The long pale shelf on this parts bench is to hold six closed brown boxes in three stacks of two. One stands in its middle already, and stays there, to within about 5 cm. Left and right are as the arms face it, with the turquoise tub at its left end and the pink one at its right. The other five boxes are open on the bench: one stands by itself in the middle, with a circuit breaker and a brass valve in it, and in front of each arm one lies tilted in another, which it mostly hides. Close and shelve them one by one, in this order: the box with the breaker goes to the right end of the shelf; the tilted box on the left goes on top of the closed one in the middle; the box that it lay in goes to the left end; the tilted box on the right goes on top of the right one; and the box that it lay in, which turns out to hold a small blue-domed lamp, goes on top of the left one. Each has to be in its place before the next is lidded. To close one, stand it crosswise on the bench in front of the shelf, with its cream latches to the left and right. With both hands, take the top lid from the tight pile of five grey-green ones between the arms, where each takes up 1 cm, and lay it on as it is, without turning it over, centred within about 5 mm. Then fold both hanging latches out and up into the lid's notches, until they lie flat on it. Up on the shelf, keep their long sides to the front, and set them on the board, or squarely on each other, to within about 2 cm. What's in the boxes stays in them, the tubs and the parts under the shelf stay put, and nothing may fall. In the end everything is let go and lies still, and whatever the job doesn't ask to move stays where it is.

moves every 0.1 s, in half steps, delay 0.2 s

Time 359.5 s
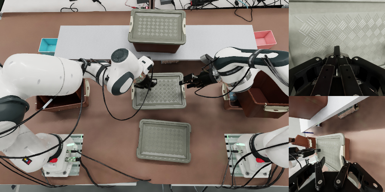C571 R545716337435576501576565499059e629586264 L499722337529596499596471500000e401593283

R566526499501496430461 L348470487501494552500
R570530505501496430476 L362480489503496544500
R560540507501496436477 L388496492503496528500
R544542509499498442492 L404506492504494518500
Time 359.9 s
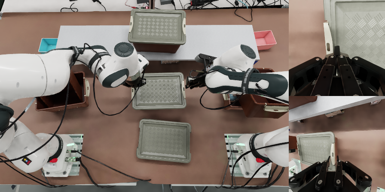C571 R553719335466594500594534500019e629586259 L478719336501600498600499499000e396590277

R524550512497498446493 L424520493504494510500
R510558514495498450500 L438526495506494506500
R490556516495496466500 L456534497506496504500
R478552518492496484500 L466540499506496502500
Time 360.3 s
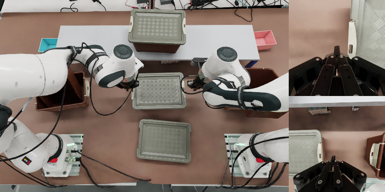C571 R562724334498600503600502500002e625586261 L468723335492600497600508499000e395590277

R478538518492496494500 L480538502506496502500
R488522518494496496500 L490532506504494502500
R492510518 L490518506504494502500
R494504516 L490504508504494502500
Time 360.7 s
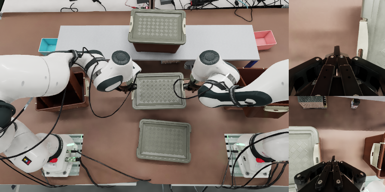C571 R560731334508600500600492500000e622588272 L466731334492600498600508499000e396590279

R496502514 L490492508506496502500
R496504514 L490484510506496502500
R496504512 L488484510506496502500
R496506508 L488484508506494502500
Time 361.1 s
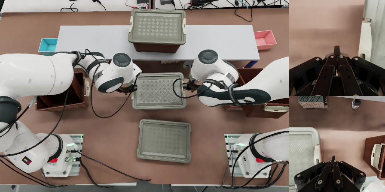C571 R560731335508600501600492501000e622588273 L466733334492600497600508499000e398591281

R496506504 L490484508504496502500
R498504500 L490484506
L492486502
L492490498
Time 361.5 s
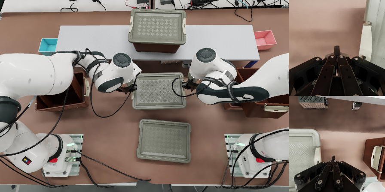C571 R559731337509600500600491502000e622588276 L465733335492600499600508501000e397591281

R502496498 L492494494
R504496500 L492500492
R504496500 L494502494
R504496500 L496504494
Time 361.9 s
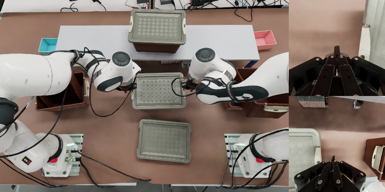C571 R559732336509600499600491502000e622589277 L465731336491600500600509502000e397591280

R504496500 L498502496
R504496500
R504496500
R504496500
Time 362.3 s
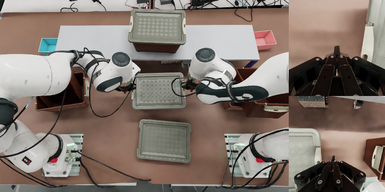C571 R559732336509600499600491502000e622589277 L464731335491600499600509502000e396591279

R496496500 L512500500
R488496500 L520500500
R478498498 L528500501
R472498497 L534500503
R466500497 L536500507
R464502495 L536502507
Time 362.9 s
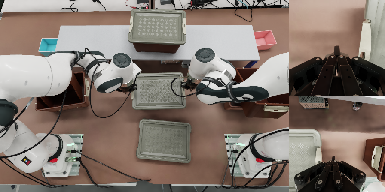C571 R558731337509600500600491501000e621589276 L466731334491600500600509501000e397591279

R464504495 L536504509
R464506495 L536506509
R464506495 L536506509
R464506495 L536506507
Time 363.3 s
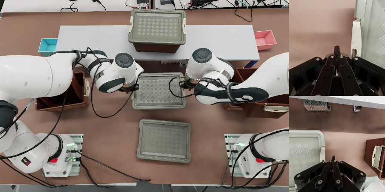C571 R556729337510599502600490501000e621589276 L468729334491600501600508501000e397591279

R466506493494500502500 L534506507
R470504493 L532506507
R474504494 L528506507
R476504494 L528504507
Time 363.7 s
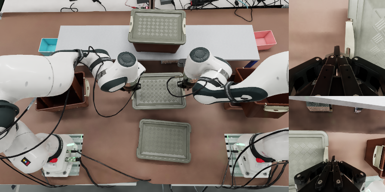C571 R553728337510599502600490501000e621589277 L471728334491600501600509501000e398591279

R478504494 L526504506
R480502494 L524502504
R482504492 L524506504
R482506492 L522508504
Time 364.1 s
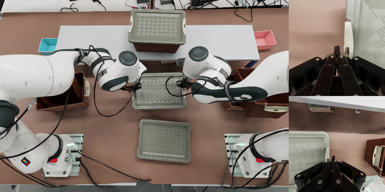C571 R552727337510599502599490501000e621589277 L472727334491600501600509501000e398591279

R482508490496500504500 L520508502
R482508490496500504500 L520508502
R484508490496500504500 L520508502
R484508492496500504500 L520510502
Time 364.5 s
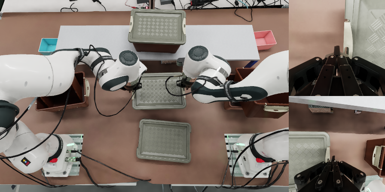C571 R552726338510599502599490501000e621589277 L472727335491600501600509501000e398591279

R484508492496500504500 L516510504
R486508494496502504500 L516510504
R488508496496502504500 L516510504
R490506498 L514510504
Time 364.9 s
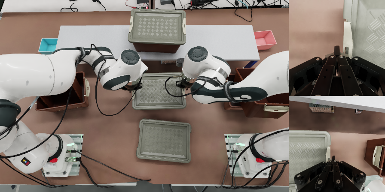C571 R551727337510599502599490502000e621589277 L472726335490599500599510501000e399591280

R490504498 L514510504
R490504498 L514510504
R490504498 L514510504
R490504498 L514510504
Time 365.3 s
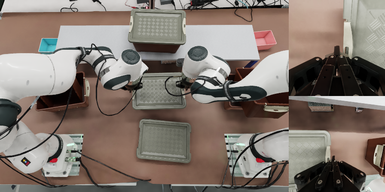C571 R551727337510600501600490501000e620589277 L473726335489599500599511501000e399591280

R490502498 L514510504
R490502498 L514510504
R490500500 L514510504
R488498500 L514510504
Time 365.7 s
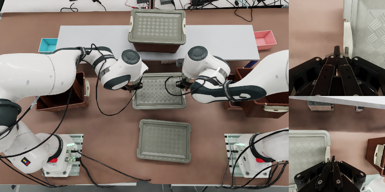C571 R551728336509600500600491501000e620589278 L473726335489599500599511501000e399591280

R490498500 L514510504
R508498498 L496510502
R526496498 L478508502
R536484499 L466496501
R550472499 L456484499
R556456499504498502500 L454466497500502492500
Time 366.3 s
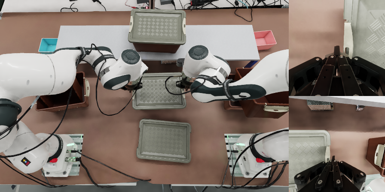C571 R551728336508600498600492500000e621589278 L472727335489599499599511502000e399591280

R562442501508498502500 L454450493500502486500
R560446505510498516500 L458450491516544498500
R556454505509498528500 L460458493534584513500
R552466505509498538500 L468468491546614525500
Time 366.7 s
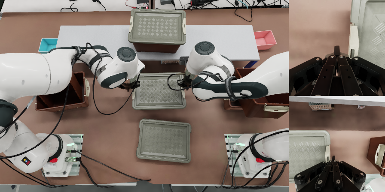C571 R552724336502600495600498500000e622588274 L469724336491600499600509500000e396590278

R552474505509498540500 L478476486549628531500
R548478505509498542514 L478482484549634537500
R540480503509498542500 L474484488547634541500
R536478501507498544500 L468486487545632549500
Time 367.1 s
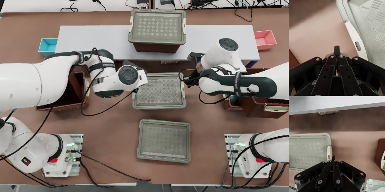C571 R553721338479598496598521500000e625586265 L468720338485594529584528453000e393588272

R530478497507498544492 L464484489545630555500
R526476496507498546492 L462484487545624559500
R522474496507498548492 L464486485547622561500
R518472492505498548500 L468486475547610557500
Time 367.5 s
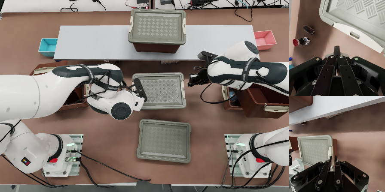C571 R554720340454589497589546499010e629586264 L468720338495579561527560425000e391587267

R514470492503496550500 L471486467547602551500
R510474492503496544510 L479484454547588541514
R506482492503496540510 L483480446549576531500
R498498490504496526529 L489476438550566521506
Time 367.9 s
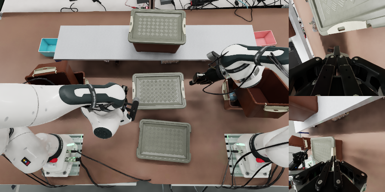C571 R555718341434575499575566499006e631586266 L468720336517563576468576444001e389587264

R492512488502496516521 L493476432550562515494
R488520488502496508539 L491482440542552511504
R484522490502496504527 L489486450536544509510
R480520494504496504540 L485496470524528506529
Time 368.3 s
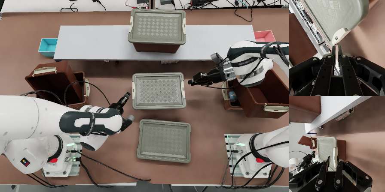C571 R554719341425566499566575499032e631586269 L472719327539547579445581479007e389587260

R478520496504496502529 L482506486516516504519
R484512498504496502519 L482516496508506504538
R492504500504496500507 L484526498504502504526
R498496500 L486534498502500504540
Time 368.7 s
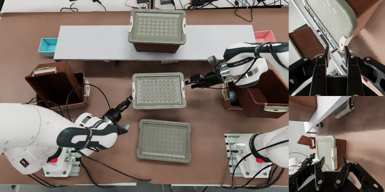C571 R551723340424565498565576499072e629587274 L474718322551538577443582497033e390587259

R502492500 L490538498502500504529
R504490498 L490530498500500504519
R504490498 L488524498500500504507
R504490498 L486516500
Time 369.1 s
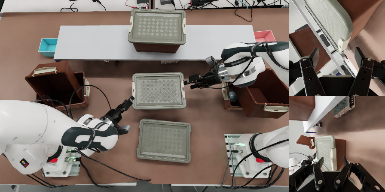C571 R550724340424565498565576499075e627588276 L475720322551537578443582499073e393587262

R504488498 L484508500
R504488500 L482506500
R506488500 L480506500
R506492500 L480506500
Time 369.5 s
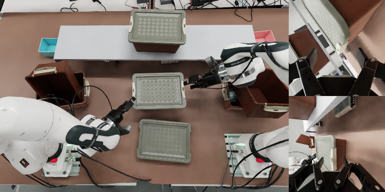C571 R550724340424565498565576501075e627587276 L475722322551538577443582498076e395588265

R506496496 L482504500
R506500494 L484502502
R504502492 L490498502
R502500494 L496496504
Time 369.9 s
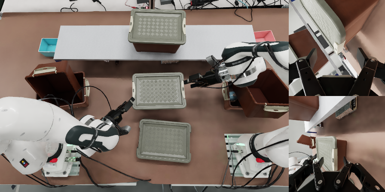C571 R550723341424565499565576501075e628587275 L474723322551538577442581498076e395588265

L498494504
L500494502
L500494502
L502494500
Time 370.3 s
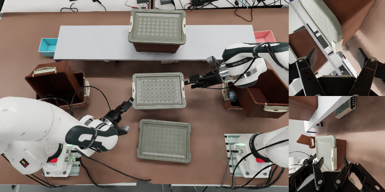C571 R551723340424565499565576501075e628587274 L473723322551538577441581498076e395588265

L502494500
L502494500
L500494500
L500496500
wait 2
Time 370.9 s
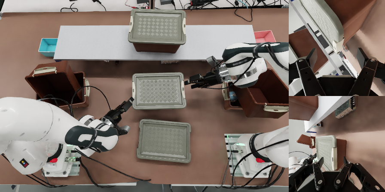C571 R551723340424565499565576501075e628587274 L473723322551538577442581499076e395588265

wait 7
R492510500 L506508510
R486518502 L512514520
R480524502 L517522528
R472532501 L523528536
R470534503 L527532539
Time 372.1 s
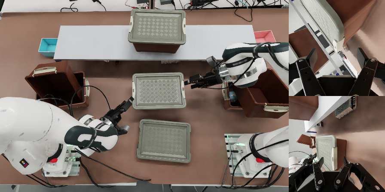C571 R551723340423564499564577501075e628587274 L473723323551537577442581500076e395588265

R468536505 L529534539
R468534509 L527534537
R468534509 L527532537
R474530510500500498488 L521530528498498502488
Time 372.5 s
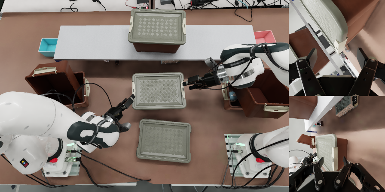C571 R548724339423564498564577501075e627588276 L475723326552537577442581500076e397589268

R480526510502500498488 L518526522498498502488
R484524508502502496488 L514524516498500502488
R486522508 L512522514
R488520506 L512522512
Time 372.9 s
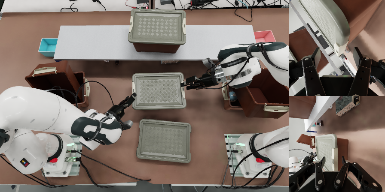C571 R546726339422563498563578501064e625588278 L477724328551537577442581499064e398589270

R488520506 L510522512
R488520506 L508522512
R492516504 L506520508
R496510504 L504514504
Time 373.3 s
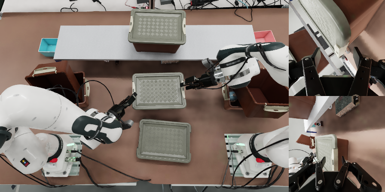C571 R545727339423564499564577501063e625589279 L477725329551538577441581499064e399590272

R500504504 L504506498
R502498504 L502498496
R504494502500500502486 L500492496502500498486
R504494500500500502486 L500490496502500498486
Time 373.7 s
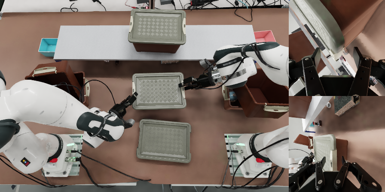C571 R544729340424565499565576501063e623589281 L478728331550539577441581498064e402591275

R504494500500500502486 L498492496502500498487
R504494500 L498494494
R502494498 L498494494
R502494498 L496494496
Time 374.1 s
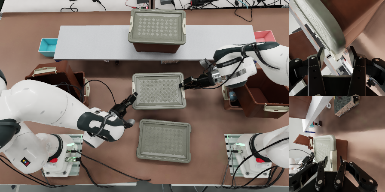C571 R544729340424565499565576501049e623589282 L478728331551538577441581499050e402591275

R500494496 L494496498
R502494496 L494496498
R502496496 L494496498
R502496496 L494496498
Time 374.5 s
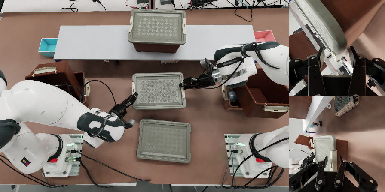C571 R544729340423564499564577501049e623589282 L479727330551538577441581499050e402591275

R504496496 L496494498
R504498496500500500460 L498494500500500500460
R504498496500500500460 L498494500500500500460
R504498496500500500460 L498496500500500500460
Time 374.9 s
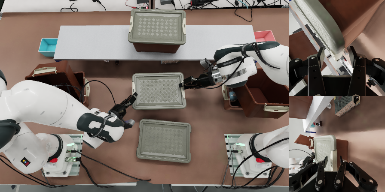C571 R544729340423564499564577501049e623589282 L478728330551538577441581499050e402591275

R504500498500500500467 L498498498500500500466
R502498498500500500473 L500498500500500500474
R502498500500500500473 L500498500500500500474
R502498500500500500473 L500498500500500500474
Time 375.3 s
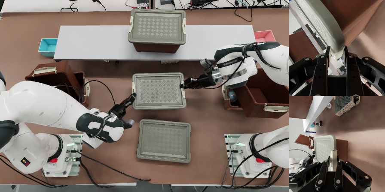C571 R544729340423564499564577501027e623589281 L478727330551538577441581499026e401591274

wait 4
R500492502500500498490 L500490502
R498486502500500496490 L502484502500498504490
R496474502500500494490 L502474502
R496464502500500492490 L504464504500500508490
R496458502500500492490 L504458506502500506490
R496454500500500492490 L504456506502502506490
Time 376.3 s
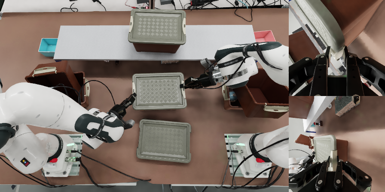C571 R545727340424564498564576501027e624589279 L478725329550539577441581498026e399590272

R496466498502500494490 L502468506504502506490
R494480498 L502480506504502506490
R494492498 L502492506504502506490
R494500500 L502500506502502506490
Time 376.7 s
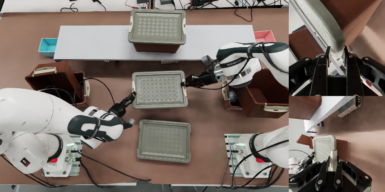C571 R545721340424565499565576501027e627587275 L478720329550539577440580498026e395588267

R494502500 L502502506
R494502500 L502502506
R494502500 L502502506
R494500502 L502500508
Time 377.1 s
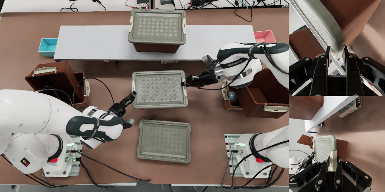C571 R545721340424565499565576501027e627587273 L478719329550539577440580498026e394588266

R494500504 L502500508
R494498504 L502500508
R494498504 L504500506
R494498502 L504500504
